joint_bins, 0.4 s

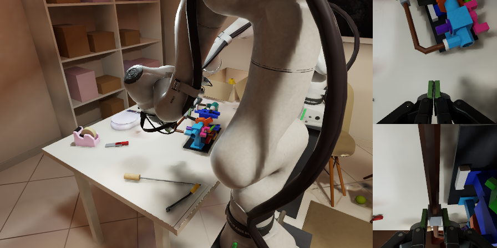R joints 28 34 12 -102 37 144 90, 505 18 109, -11 49 -86, -98 -20 1, 21. L joints -20 -3 2 -148 -61 145 132, 435 266 155, 9 -55 -83, -99 6 -14, 0. Camera -104 936 642, 49 -73 -48, -83 -55 -1

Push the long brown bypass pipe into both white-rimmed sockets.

128 128 128 128 128 128 128 0 128 128 128 128 128 128 128 0
